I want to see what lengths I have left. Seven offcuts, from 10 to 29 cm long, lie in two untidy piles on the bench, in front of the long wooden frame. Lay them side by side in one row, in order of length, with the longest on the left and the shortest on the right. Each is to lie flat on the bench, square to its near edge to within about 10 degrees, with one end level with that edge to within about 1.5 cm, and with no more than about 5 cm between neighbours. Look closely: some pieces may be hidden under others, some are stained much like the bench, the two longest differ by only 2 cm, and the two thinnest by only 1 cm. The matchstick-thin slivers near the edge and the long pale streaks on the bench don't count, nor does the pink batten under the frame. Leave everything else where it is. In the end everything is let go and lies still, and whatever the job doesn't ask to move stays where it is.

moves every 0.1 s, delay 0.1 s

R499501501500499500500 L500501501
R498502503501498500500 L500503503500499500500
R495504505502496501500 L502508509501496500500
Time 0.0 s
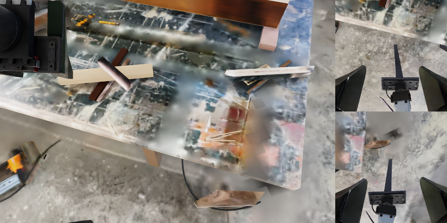C563 R623582300504586550598507482087 L440579311501588547600501496087

R492506508502494501500 L503514515502492499500
R482513519506485503500 L506524529504485499493
R472518529510476504500 L507531541507479498493
R460526542515466506491 L508538554511472498489
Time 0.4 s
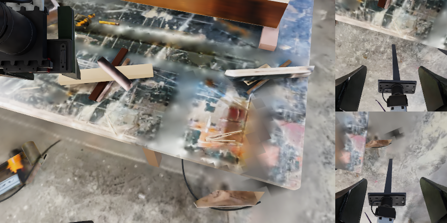C563 R620586303499587549599508488087 L442585315499589545600501502083

R452527552520459508491 L508543563513467498493
R447526560524454509490 L507546571514464498490
R445525564527452510495 L507546574515463498494
R444528567526451511492 L506545575516462498490
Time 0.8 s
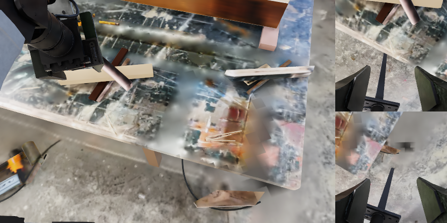C563 R606600317473581552595516525075 L445602330487587547596499528071

R443533567525450511495 L506544573517462498493
R443533565525449512493 L505538566516464499491
R442532562526449512495 L504534558515467499495
R441530560526449513492 L502522545513474499495
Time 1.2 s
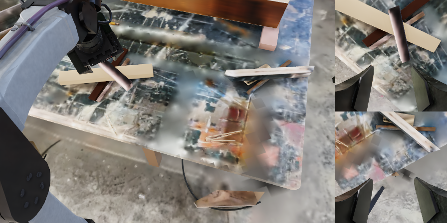C563 R589615336441568543572519567067 L448620348472584547582496556060

R441522561528449514495 L501508538513479499500
R444516555527452514494 L499496530512485500500
R448515544523455514500 L500492524510489500500
R459512524515464512500 L500493517507492501500
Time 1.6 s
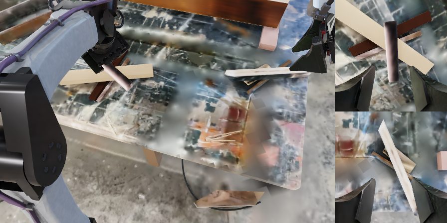C563 R571627359419554523531505595059 L449627356464581547571492570057

R468509509509471510500 L500495512505495501500
R478504493503480509500 L500495510504496501500
R483500489500486508500 L500495509504497501500
R488499485496491507500 L500495509504497501500
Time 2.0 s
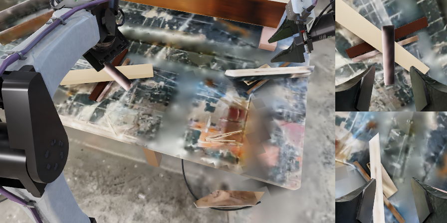C563 R561631368413548508505491600058 L449627358462580547569490572057

R490498487495494506500 L500495508503498501500
R491499487494496505500 L500495507503498501500
R491500487494497505500 L500497505
R492500489495497505500 L500498502
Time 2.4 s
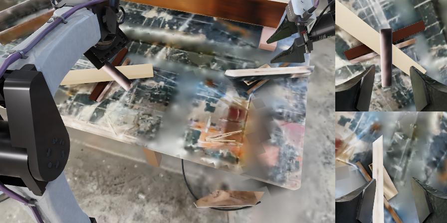C563 R560630367412547505500491600058 L449626360461578549567488573057

R492500490495498505500
R493501491495498505500
R495501494496499503500
R498502496497499502500
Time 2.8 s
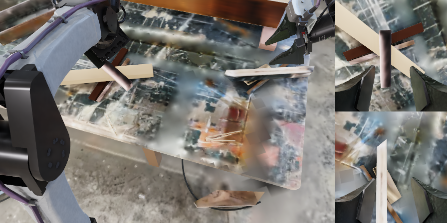C563 R558630365410544502499494600058 L449625360460578549567488573057

hold
R500498500
R501497501
R501498501
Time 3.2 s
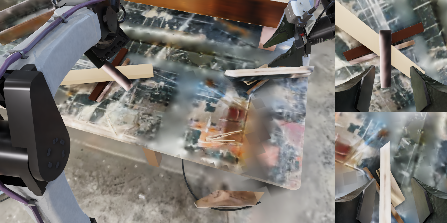C563 R558631364410543500498496600058 L449625360460578549567488573057

R501498501
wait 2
L500506499498500500500
L500512499497500501500
L500522498494500501500
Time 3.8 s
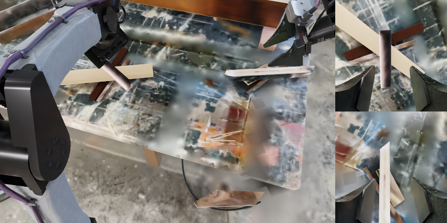C563 R558631364410543500498496600058 L449626360460578548567489574057

L500528497493500501500
L499532496492500501500
L499531496492500501500
L499529496493500501500
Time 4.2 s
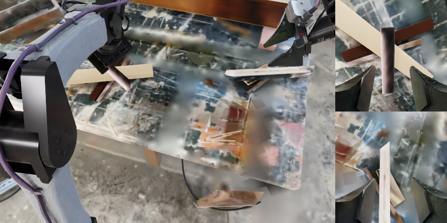C563 R558631364410543500498496600058 L449634360460581543567494574057

L498527496493500501500
L499520497495500501500
L499514497496500501500
L499506498
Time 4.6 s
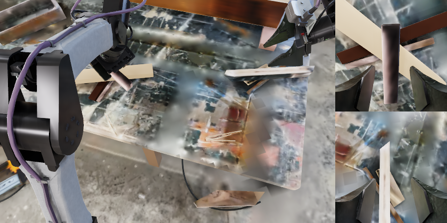C563 R558631364410543500498496600058 L449642359459583537567500574057

L499502499
hold
L499501498
L499501498
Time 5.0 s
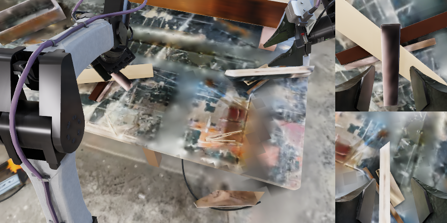C563 R558631364410543500498496600058 L449643359459583537567501574057

L499501498
L499501498
L499501498
L499501498499500500460
L499501498500500500460
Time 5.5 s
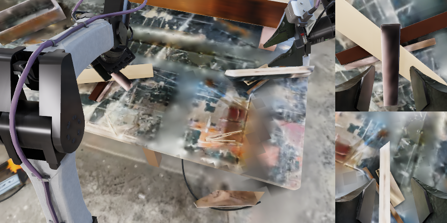C563 R558631364410543500498496600058 L449643359459583537567501574050

L499501498499500500460
L499501498499500500476
L499501498499500500476
L499501498499500500476
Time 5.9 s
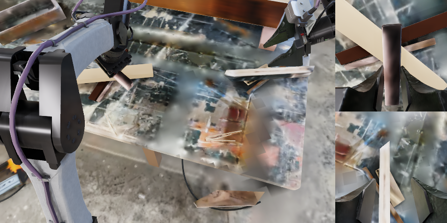C563 R558631364410543500498496600058 L449643359459583537567501574025

L499501498
L499501498
L499501498
L499501498
L499494499501500500490
L500486500503500499490
L500473501506500499490
L500460503510500498490
L501458503510500498490
L501457503510500498490
L501466502508500499490
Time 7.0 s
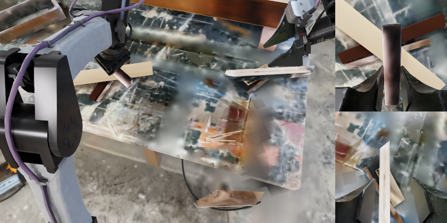C563 R558631364410543500498496600058 L449639360459582540567497574025

L500476500506500499490
L500479500505500499490
L500479500505500499490
L500479500505500499490
L500479500505500499490
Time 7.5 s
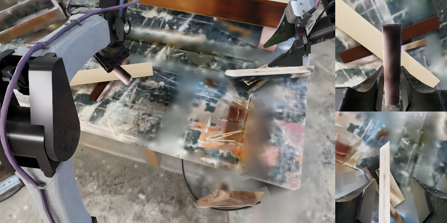C563 R558631364410543500498496600058 L449637360459581541567496574025

L500481500505500499490
L500488499
L500498498
L500506498
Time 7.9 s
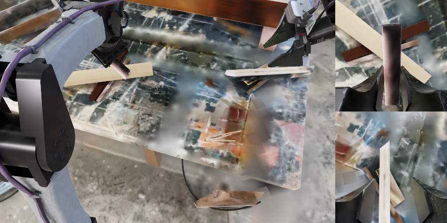C563 R558631364410543500498496600058 L449630360460579546567491574025

L500507499
L500504501
L501502502
L501502502
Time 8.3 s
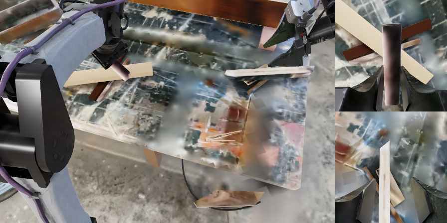C563 R558631364410543500498496600058 L449631359460580545567492574025

L501502502
L500502502
L501502502
L501502502
L501502502
L500502502
L500502502
L501502502
L501502502
L501502501
L500502501
R500505500499500500500 L503502499499501500490
R500510499498500500500 L506502497499502500490
R500520498496500500500 L520502487498507501490
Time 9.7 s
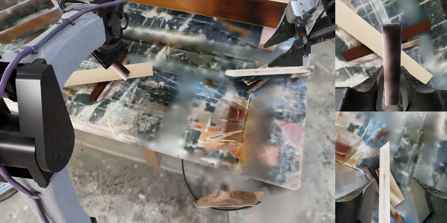C563 R558631364410543500498496600058 L449631360460580545567492574025

R500528498494500500500 L534502477497512501490
R500532499493500500500 L558500460496521501490
R500538499492500500500 L573489451497527501490
R500545499491500500500 L582478447499531500490
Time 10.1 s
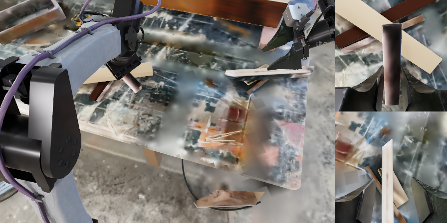C563 R558634363410543499498499600058 L461637351464583544576498565025

R500551498489500500500 L584476447500532499490
R500546498490500500500 L582484444499532499490
R500539499492500500500 L580492442498532499490
R500527499494500500500 L580496442499531498490
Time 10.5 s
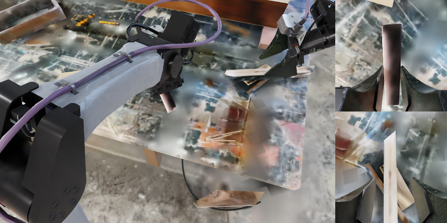C563 R558642362410544496498505600058 L490634336482583552594498535025

R500521500496500500500 L581495443501531496490
R500521499496500500500 L582494446502531494490
R500522498495500500500 L583493448503531493490
R500522498495500500500 L574496455502528494490
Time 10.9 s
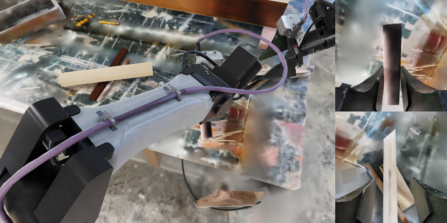C563 R558643363410544496498505600058 L518636318502584554600496502025

R499522498495500500500 L566501461502525495490
R500521499495500500500 L546514476499517500490
R500516499496500500500 L529523485497511503490
R500507499498500500460 L514526494496506506490
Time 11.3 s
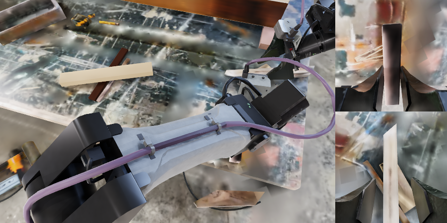C563 R558648363410544495498508600058 L536640305516584551597494478025

R500499497499500500460 L505526496496504506490
R500496498499500500460 L503516499498503504490
R500496498500500500477 L503507499499502502490
R500496498500500500477 L505500500
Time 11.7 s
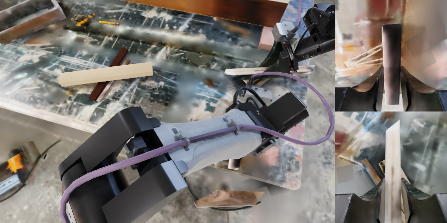C563 R558650362410544494498509600024 L537650304511588547597500476025

R499496499500500500477 L505497500
R500488500502500500490 L505496500
R500481500503500500490 L505496500
R500467502507500500490 L505496500
R500452504510500501490 L505496500
R500449506511500501490 L504496500
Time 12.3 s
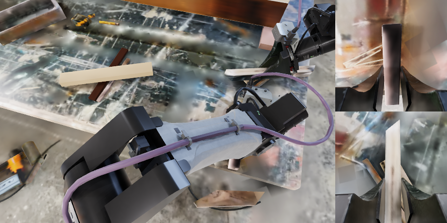C563 R558649362410544494498509600024 L537650304511588547597500476025

R499452506511500501490 L503498499
R499464505509500501490 L500504498499502502490
R499472505507500501490 L498509497498501503490
R499477504506500501490 L497504498498501502522
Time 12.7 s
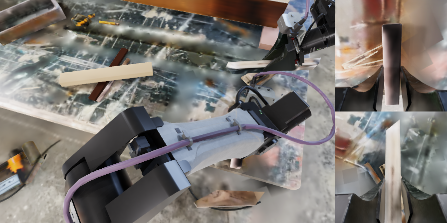C563 R558641363410544496498504600024 L538650305512587547597500475025

R499479504506500501490 L498497499499500500522
R499479504506500501490 L499494499500500500520
R499479504506500501490 L498495499
R499480504506500501490 L499488500501500498500
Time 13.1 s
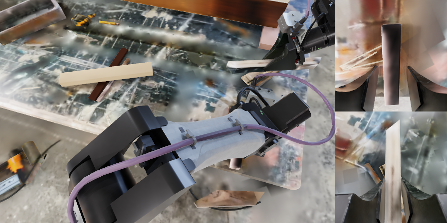C563 R558640363410544497498503600024 L538650305512588547597500474046

R499485503504500501490 L499482500502500497500
R499493503 L498465503504500492500
R499500502 L498448505507500488500
R499502502 L484445514507506489500
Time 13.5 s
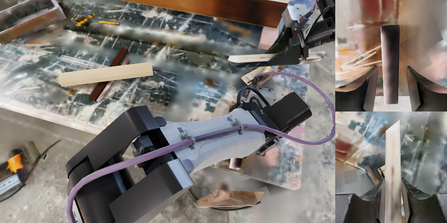C563 R558635363410544498498500600024 L539648305514587548596499474046

R499502502 L469454522505512493500
R499502502 L445475535503520501506
R499503502 L428489543502526506506
R500504501 L420494544502532508508
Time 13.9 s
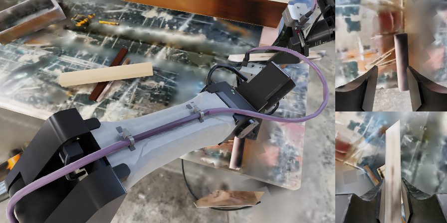C563 R558634364410544499498498600024 L529635313524583550593495464050

R499506500 L421491543503537506505
R500507499 L424487541504541505507
R500508499 L424488538504543506500
R500508499 L425489535503544507506
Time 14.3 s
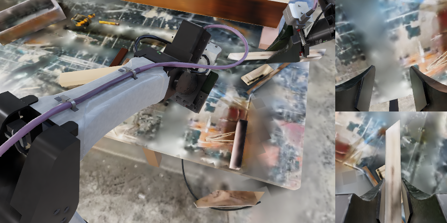C563 R558633364410543499498497600024 L501635331529585543581502441058

R500508499 L427488537502545507500
R500507499 L427495536500545507507
R500506499 L425503530497544509505
R500503499 L428508523495543508507
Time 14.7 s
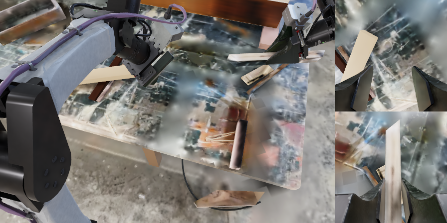C563 R558635364410543499498499600024 L474630351535585538555514418065

L432508519495542507500
L446512510494533504500
L457517502492524501500
L473518491490515499500
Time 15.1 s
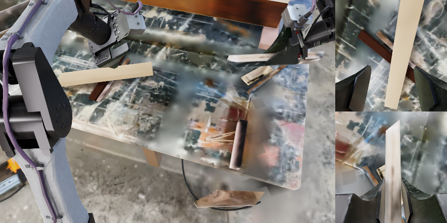C563 R558635364410543499498499600024 L449631366536588530525521406070

L483516489491509497500
L494512485491506496500
L498508485492504496500
L501505486493502496500
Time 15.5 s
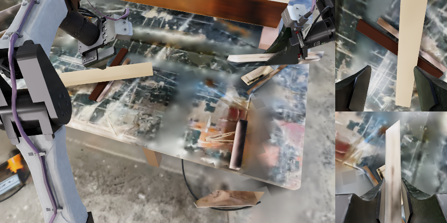C563 R558635364410543499498499600024 L443635368537590524515520403070

L501505484493501496500
L501505484493500495500
L501505485493499495500
L501505484493499495500
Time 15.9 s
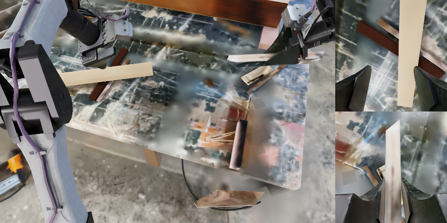C563 R558635364410543499498499600024 L443635369537590524513520403070

L500505484492499496500
L500505486493499496500
L501505489494499497500
L502503494497500498500
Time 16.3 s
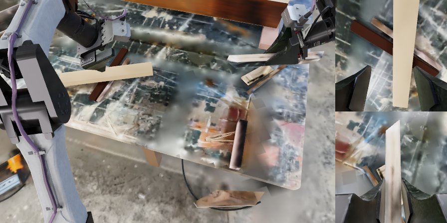C563 R558635364410543499498499600024 L443636366540590520515515402070

L502501497
hold
hold
hold
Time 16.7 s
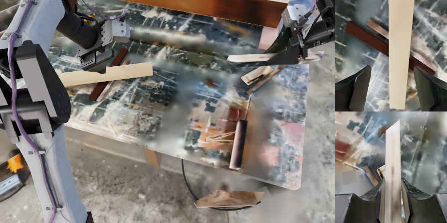C563 R558635364410543499498499600024 L443636365541589518515513402070

R500491500502500500490 L500506499499500501500
R500483500504500500490 L500512498497500500500
R494470498507503500490 L500522497495500500500
R488458497511506501490 L500531496493500500500
R472455497510523503490 L501532495493500500500
R456454506512537505490 L500529495493500499500
R441465510510552507490 L500520497495500500500
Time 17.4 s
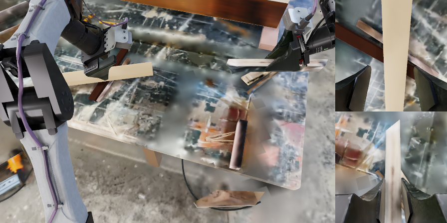C563 R555632356410543504506504600024 L443644364542590512515506401070

R431476515507565510490 L500514499
R423483511504578513490 L500506500
R415477508504589517490
R410463509508597521490
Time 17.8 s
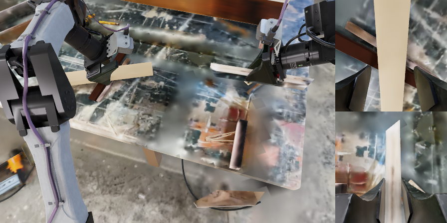C563 R542637350418552526535507594024 L443649363543590508515502401070

R413450512512603525490
R424443517515605528490
R435446516515608528490
R444456515513606526490
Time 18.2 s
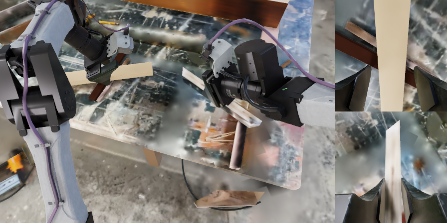C563 R518638342446554565579507561024 L443649363543590508515502401070

R446469508512601523490
R462496497509584515490 L499500501501500500460
R486518489507566505490 L499500501501500500460
R520538491505546495490 L499500501501500500460
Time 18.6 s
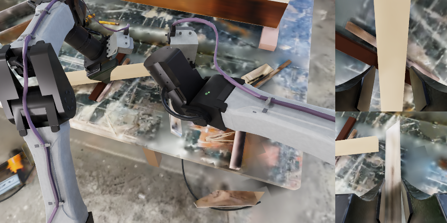C563 R494631341490547588597524498024 L443649363543590508515502401048

R542547499503530487490 L500500501500500500462
R544538512504521487490 L500500501500500500462
R529527515507515491490 L500500501501500500462
R517512514509510495490 L500493502502500500490
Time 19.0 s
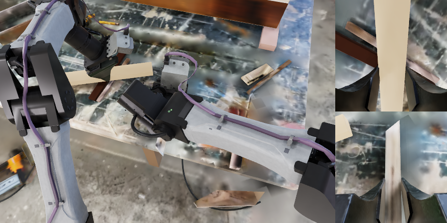C563 R500648334517552584596511474024 L443649363543590508515502401039

R509502514510508497490 L499486503504500501490
R507496513510507499490 L499474505507500501490
R506496513510507499490 L499463507510500501490
R507495513510507499490 L499460507510500501490
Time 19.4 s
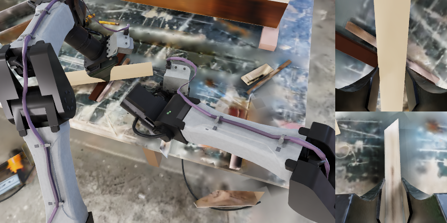C563 R502651335520552583595509472023 L443649362543590509515502401039

R507495513509507498490 L499458509511500501490
R507496513509506498490 L499463508509500501490
R507496513509506498490 L499470507508500501490
R508495511509506498490 L499474506507500501490
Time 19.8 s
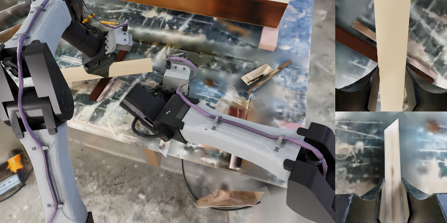C563 R502651335521551583595509471023 L443645363542590512515506401039

R506494510508505499490 L499474506507500501490
R505497509506504499490 L499474506507500501490
R503501507504503499490 L499474506507500501490
R501497505503502500522 L499476506506500501490
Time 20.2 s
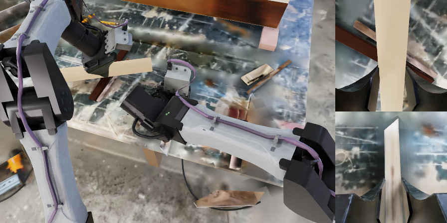C563 R503651337525547585594509468023 L443643363542590513515507401039

R500493504503501501522 L499483505505500501490
R501493503502501501520 L499492503
R500494502 L499499503
R500487501502500502500 L499501502
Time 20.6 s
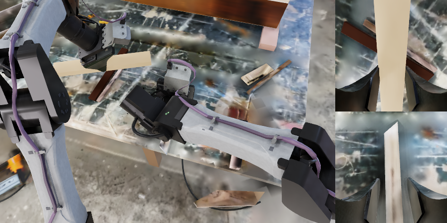C563 R503651338526545586594510467044 L443638364542589517515511402039

R499480501502500503500 L500501502
R498461502505500506500 L500501502
R498441502506500510500 L500501502
R511435507505503512500 L499501502
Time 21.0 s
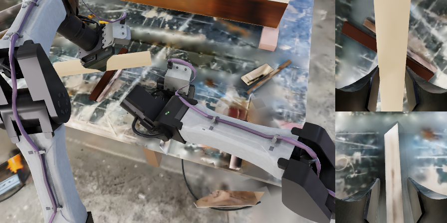C563 R503650338526544586594511467044 L443638364541589517515511402039

R524433510502505514500
R551451517495511514500
R572475520487514513500
R589495520480516513494
